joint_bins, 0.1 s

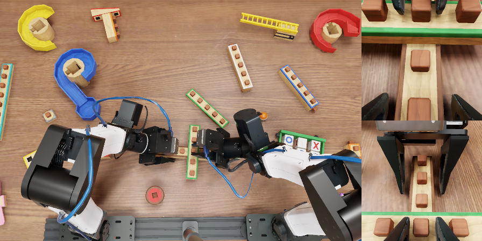R joints 25 92 23 17 -48 -43, 211 -17 60, 7 84 -54, 100 -9 0, 24. L joints -17 103 34 -9 46 73, 217 55 17, -8 -74 -67, -100 9 2, 56. Camera 26 42 910, 31 -2 -95, -1 -100 2

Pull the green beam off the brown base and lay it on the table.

128 128 128 128 128 128 54 128 128 128 128 128 128 139
